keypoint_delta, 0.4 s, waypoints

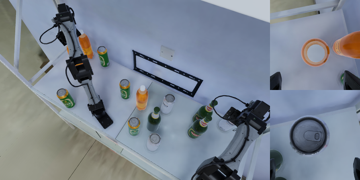R 526 838 295, 33 88 35, 73 0 -68, 95. L -395 739 765, -36 87 33, 67 0 74, 74. Camera 1029, 0 87 49, 100 0 0

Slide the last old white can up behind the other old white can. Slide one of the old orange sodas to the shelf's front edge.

R498494503500496508507497502 L502500502492498499499497504
